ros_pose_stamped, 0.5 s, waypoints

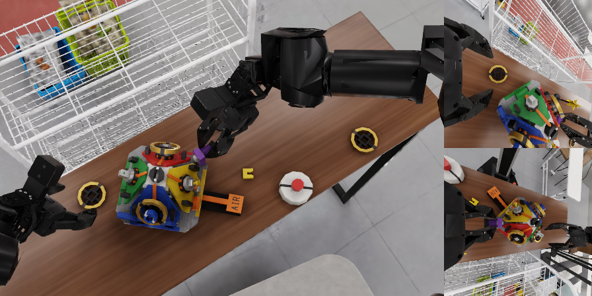R 478 -103 139, -5 53 -85, 100 9 0, 21. L 538 187 90, 22 -46 -86, -91 -42 -1, 87. Camera 152 51 1089, 31 -18 -93, -51 -86 0
right_pose: {position: {x: 0.4783, y: -0.1031, z: 0.1394}, orientation: {x: -0.650, y: -0.708, z: -0.185, w: 0.205}}
right_gripper: {position: 0.0213}
left_pose: {position: {x: 0.5383, y: 0.1872, z: 0.0899}, orientation: {x: 0.812, y: -0.521, z: 0.222, w: 0.139}}
left_gripper: {position: 0.0866}

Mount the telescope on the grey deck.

right_pose: {position: {x: 0.4776, y: -0.0988, z: 0.1393}, orientation: {x: -0.648, y: -0.709, z: -0.186, w: 0.206}}
right_gripper: {position: 0.0058}
left_pose: {position: {x: 0.5400, y: 0.1831, z: 0.0821}, orientation: {x: 0.814, y: -0.518, z: 0.223, w: 0.137}}
left_gripper: {position: 0.0860}
